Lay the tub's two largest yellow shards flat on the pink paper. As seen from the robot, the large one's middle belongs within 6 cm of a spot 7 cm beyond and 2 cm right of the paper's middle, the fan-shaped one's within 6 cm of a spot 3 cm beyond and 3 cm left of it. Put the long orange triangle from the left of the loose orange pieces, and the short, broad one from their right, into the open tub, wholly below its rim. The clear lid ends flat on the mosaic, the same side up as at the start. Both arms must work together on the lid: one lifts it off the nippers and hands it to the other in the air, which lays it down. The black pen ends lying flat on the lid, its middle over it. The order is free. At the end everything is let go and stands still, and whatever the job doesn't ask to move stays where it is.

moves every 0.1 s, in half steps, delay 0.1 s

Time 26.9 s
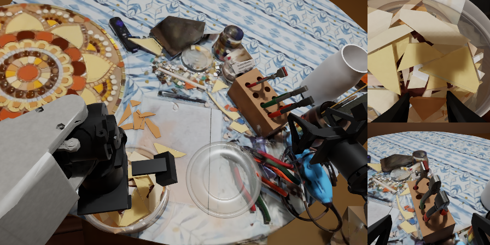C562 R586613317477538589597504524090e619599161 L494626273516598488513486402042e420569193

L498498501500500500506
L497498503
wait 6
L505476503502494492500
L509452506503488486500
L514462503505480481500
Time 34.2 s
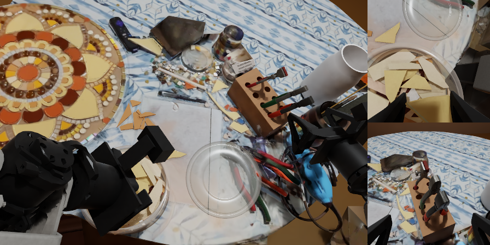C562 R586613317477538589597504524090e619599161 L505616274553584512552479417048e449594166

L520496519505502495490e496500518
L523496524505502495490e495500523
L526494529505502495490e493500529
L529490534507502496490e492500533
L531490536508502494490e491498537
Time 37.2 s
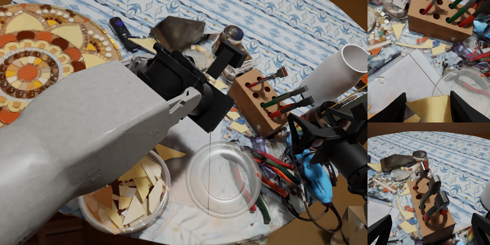C562 R586613317477538589597504524090e619599161 L536619318550580532572482433048e432571223

L471514520495488511490e491474522
L473512520496490509490e491476521
L474510516498490510490e492476519
L474510514498492508490e492480515
L479508511497494505490e493484511
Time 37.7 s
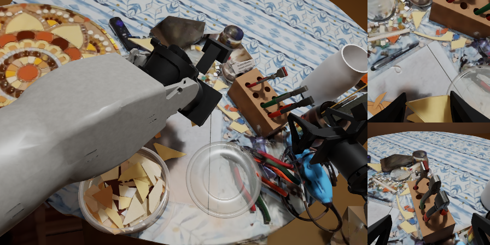C562 R586613317477538589597504524090e619599161 L530622320540585532579486440048e430565228

L481506510499494506490e496488509
L486504507499494506490e496490507
L491504504e497494503
L495502503e500498502
L497502503
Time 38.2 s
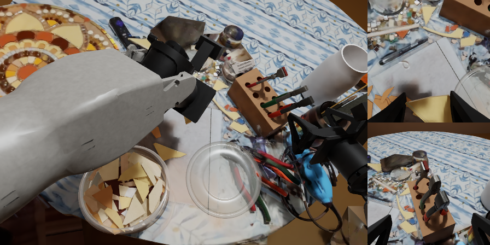C562 R586613317477538589597504524090e619599161 L527623322537587533581487443048e430563229

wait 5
L503530505
L506560512502496499490
L505570514e513498522
L517570508500496498490e516496526
L512564511
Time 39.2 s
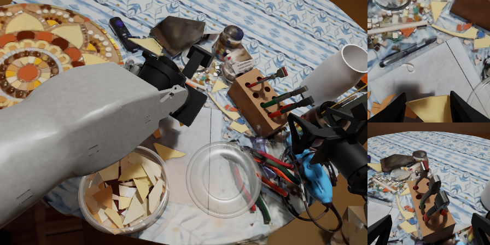C562 R586613317477538589597504524090e619599161 L527638321536588532582486445048e432564231

L509542533504494499490
L508538520
L511538507e515500516
L509540496e509498514
L505534497
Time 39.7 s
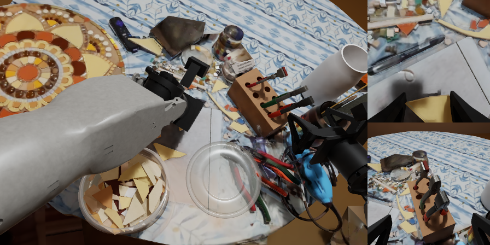C562 R586613317477538589597504524090e619599161 L528649325535587534584488447048e435565235

L504514511
L504512509
L506514501
L506516501
L506516499
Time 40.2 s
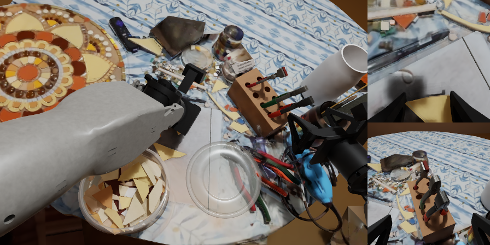C562 R586613317477538589597504524090e619599161 L527651328535587536584488447048e437566236

L506516499502500499490
L505512497
L504510493498500500514
L504508493498500500509
L505504497500500500507
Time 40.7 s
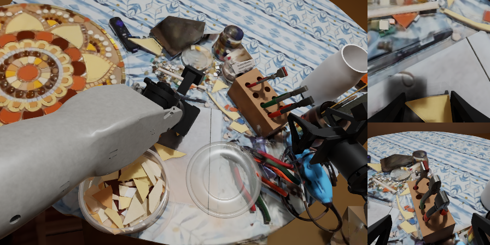C562 R586613317477538589597504524090e619599161 L528653328535586537584488447057e437567236

L505504495
L505504495
L503504497
hold
hold
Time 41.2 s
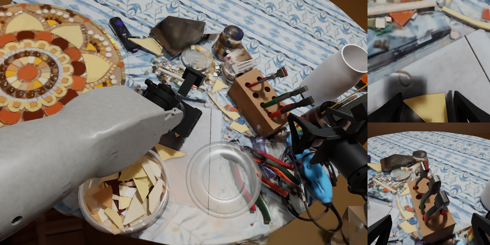C562 R586613317477538589597504524090e619599161 L528654328536586536584488447057e437567236

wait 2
L478476499495500505500
L455454498489498512500
L435458497486498517489
L415468511487496520489
L421486504487496520494e476454517
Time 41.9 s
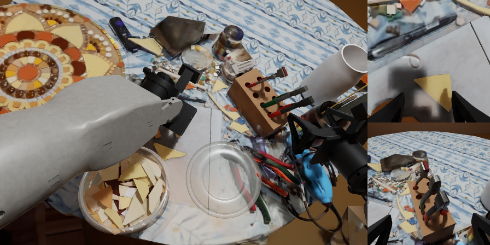C562 R586613317477538589597504524090e619599161 L519648326526592528585491449046e434563237

L423494496485498519494e477452519
L422490498483500521493
L426480509488496518500
L434482509491496514494
L449492500489498512495e488460518
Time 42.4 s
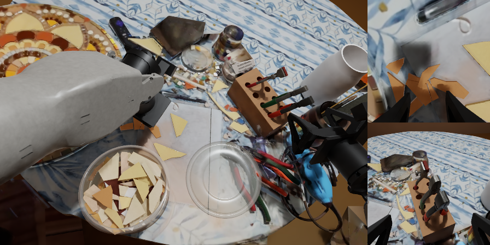C562 R586613317477538589597504524090e619599161 L503648324511598516587498451037e431554240

L457496498491498510500e490454524
L463486508496498509500
L471478518499498506500
L482484514
L490498508
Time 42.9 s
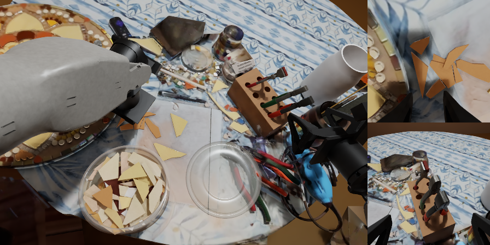C562 R586613317477538589597504524090e619599161 L494647323503599510588502452034e429548243

L500508502
L500514500
L500514500
L500512500
L502512499
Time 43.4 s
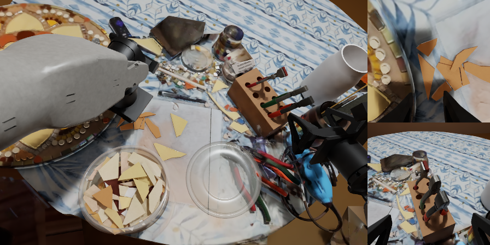C562 R586613317477538589597504524090e619599161 L494649324504599510588501452034e429547244

L502508500e503514495
L500504498e503512495
L501504496
L497502497
hold
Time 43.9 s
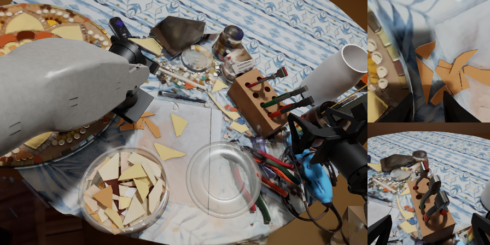C562 R586613317477538589597504524090e619599161 L494650324504599510588501452034e430549244

hold
L497512503500500502488
L498522510500500502488
L498526508500500500494
L506522499
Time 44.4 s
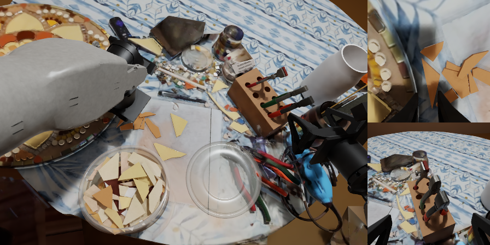C562 R586613317477538589597504524090e619599161 L493653325503599510588502452021e431550244

L504518499
L502516500e508520494
L504514501e508522494
L505518495
L503512495498502500485
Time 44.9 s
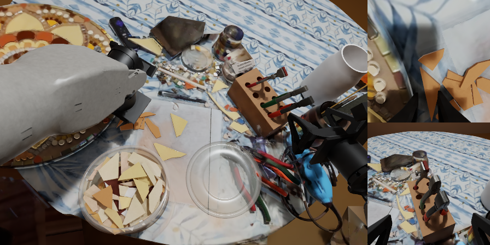C562 R586613317477538589597504524090e619599161 L494656326504599510588501452021e432553244

L501508496500500502485
L501506496500500500492
L501506496500500500493
L501506494498500500493
L501496494
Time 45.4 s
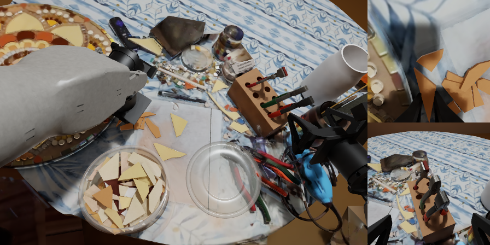C562 R586613317477538589597504524090e619599161 L494657326503599510588502452014e432552244

L501484496
L500462498
L502440500
L495448511
L490462526
L494482517
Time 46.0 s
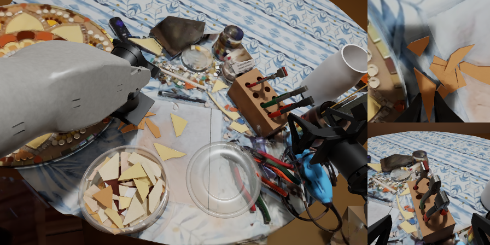C562 R586613317477538589597504524090e619599161 L495649324504600509587501451014e430548244

L497494505
hold
L499496504
L499496504
L500496502
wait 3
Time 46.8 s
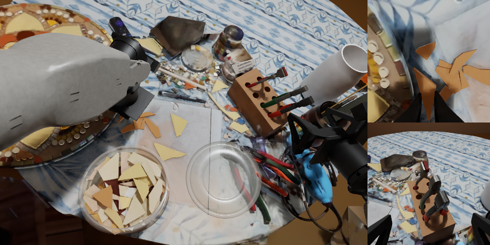C562 R586613317477538589597504524090e619599161 L494650324504600509587501451014e429546244

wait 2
L503464486503506497490
L507430471504512493490
L507402454505516489490
L500392457509516490490
L504404439509516490490
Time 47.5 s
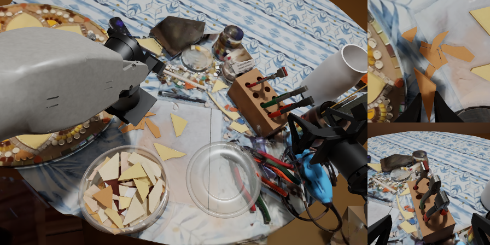C562 R586613317477538589597504524090e619599161 L497634316511599511582497443014e421540238

L508420420507516489490
L511448416502514492490
L510468420501510494490
L511476429501510494490
L506484456501506496490
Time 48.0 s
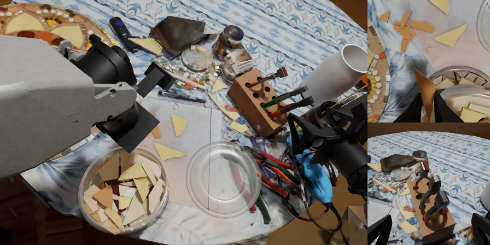C562 R586613317477538589597504524090e619599161 L500621298519597512575494434014e411532226

L507490454501504496490e485514458
L509492445503504497490e484518447
L517496418501508494490
L509512428495506497490
L507502444499504496490
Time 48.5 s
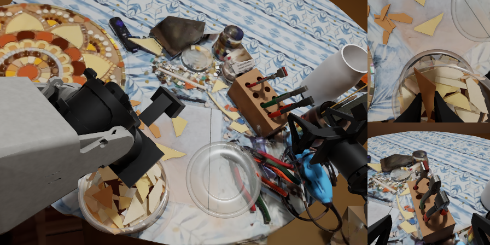C562 R586613317477538589597504524090e619599161 L502619283523597511571491430014e407533216

L509492453503504497490e488512454
L513490444503506497490e489514450
L511504437497506497490
L505510452495504497490
L503510478
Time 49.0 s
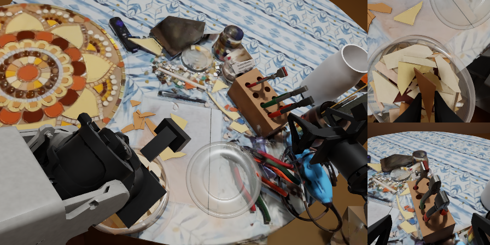C562 R586613317477538589597504524090e619599161 L504618273526596512568490428014e405535208

L503516488
L503518486e502520484
L504520482e502522482
L503522478498502500490
L503522478
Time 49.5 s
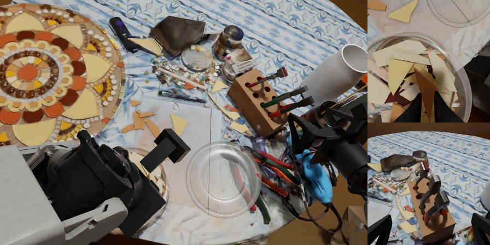C562 R586613317477538589597504524090e619599161 L505621271526596513568491427014e405537205

L503514488
L505514489
L504510493
L502506492500502498514e500510490
L503502497500502498508e500508490
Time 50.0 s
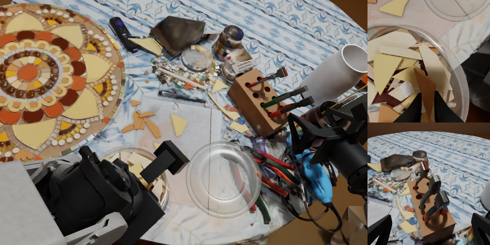C562 R586613317477538589597504524090e619599161 L505623270527595513567491427015e405538204

L499504494498500500506
L502506492
L501504496
hold
hold
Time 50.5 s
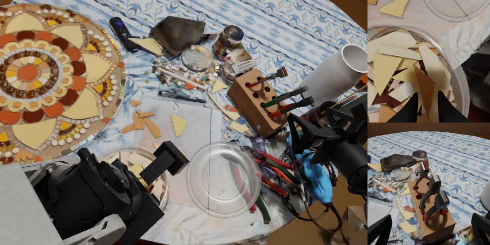C562 R586613317477538589597504524090e619599161 L505623270527595514567491427022e405539203

hold
hold
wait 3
R494506482505492489500 L496474509506504499500
R486512464507486477500 L490448518513510499500
R485520449510480467491 L480456534523516499500
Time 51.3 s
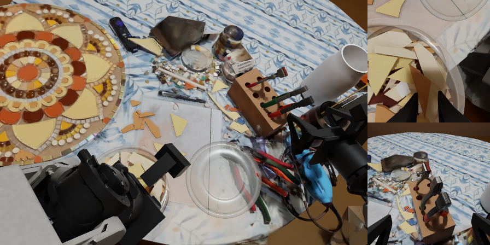C562 R584613314475537590596496528090e623598160 L505621269529595513564491424022e405538202

R488522446510480465491 L472474551533518501500
R489518450512480466491 L472492549533520501500
R487516452512480468500 L473496543531520499500e493498468
R487516452510480467493 L471494545531520499504e495504462
R489516452510480467495 L471496547535522500500
